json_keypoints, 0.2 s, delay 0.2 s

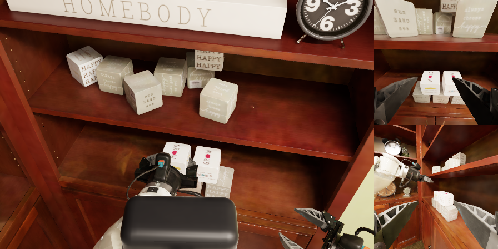R 279 -237 190, 58 81 9, 81 -58 0, 85. L 432 35 232, 93 -16 -34, -16 -99 2, 84. Camera -112 -11 889, 72 2 -70, 3 -100 0
{"right": {"points": [208.8, -334.1, 179.5, 235.9, -206.3, 189.9, 321.4, -267.9, 190.0]}, "left": {"points": [320.9, 54.1, 273.0, 423.5, -16.7, 233.1, 440.7, 86.2, 231.0]}}

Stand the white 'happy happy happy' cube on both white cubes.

{"right": {"points": [208.7, -333.9, 179.4, 235.8, -206.1, 189.8, 321.3, -267.7, 190.1]}, "left": {"points": [321.9, 28.2, 357.5, 430.5, -44.5, 347.6, 448.4, 59.1, 342.4]}}
